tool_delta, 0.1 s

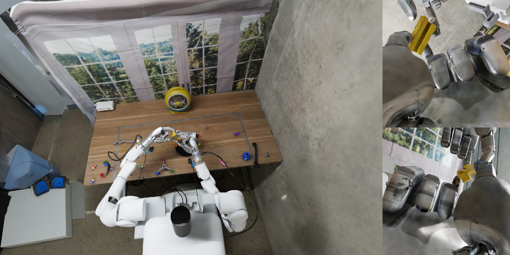R -101 1100 636, -92 -35 15, -18 5 -98, 35, tips -39 -143 239, -36 -187 239, -11 -149 138, 8 -150 135, 27 -154 126. L -119 1069 637, 98 8 -20, 20 -7 98, 22, tips -51 152 232, -51 183 232, -27 152 133, -6 155 129, 17 164 122. Camera 1406, -1 84 55, 100 1 0

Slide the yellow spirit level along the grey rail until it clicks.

R498498508500500500499t500499500i500500500r500500500 L500500500500500500478
